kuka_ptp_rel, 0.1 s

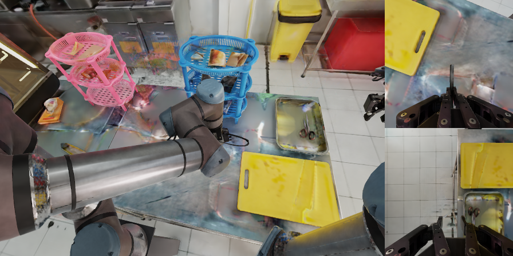R joints 59 -80 96 -105 -90 -30, 536 -475 210, 0 0 -100, 2 100 0, 44. L joints 44 -83 119 -126 -90 -67, 419 56 89, 0 -1 -100, -36 93 -1, 9. Camera 75 -4 752, 51 20 -83, 21 -97 -11

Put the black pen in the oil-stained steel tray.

L: PTP_REL {A1 -0.48, A2 0.38, A3 -1.20, A4 0.92, A5 0.07, A6 0.14}
L: GRIP(0.0)
